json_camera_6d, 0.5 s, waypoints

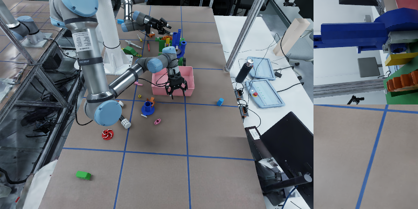R 144 -51 1077, 24 83 50, -96 27 2, 75. L 102 -598 1300, 88 45 -13, -11 46 88, 44. Camera 1012, 0 -57 -82
{"right": {"position": [0.144, -0.051, 1.077], "rotation": [0.111, 0.485, -0.867, -0.964, 0.265, 0.025], "gripper": 0.075}, "left": {"position": [0.102, -0.598, 1.300], "rotation": [-0.454, 0.765, -0.456, -0.105, 0.462, 0.880], "gripper": 0.044}}

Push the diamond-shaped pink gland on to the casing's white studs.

{"right": {"position": [-0.011, 0.047, 1.123], "rotation": [0.412, 0.536, -0.737, -0.887, 0.420, -0.191], "gripper": 0.074}, "left": {"position": [0.102, -0.598, 1.300], "rotation": [-0.454, 0.765, -0.456, -0.105, 0.463, 0.880], "gripper": 0.045}}
